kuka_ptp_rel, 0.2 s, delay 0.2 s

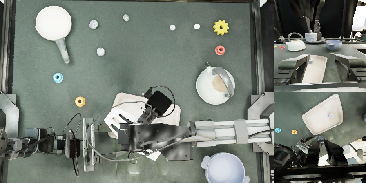R joints 4 24 -20 0 85 131, -28 12 160, -1 0 -100, -62 -79 0, 8. L joints -16 28 57 -16 -89 2, -54 40 96, 1 -100 8, -100 -1 0, 51. Camera 7 17 856, 11 -3 -99, 0 -100 3

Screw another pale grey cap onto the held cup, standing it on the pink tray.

R: PTP_REL {A1 -1.16, A2 -1.54, A3 6.32, A4 -0.37, A5 -4.71, A6 -4.01}
R: GRIP(0.0)
L: GRIP(51.0)
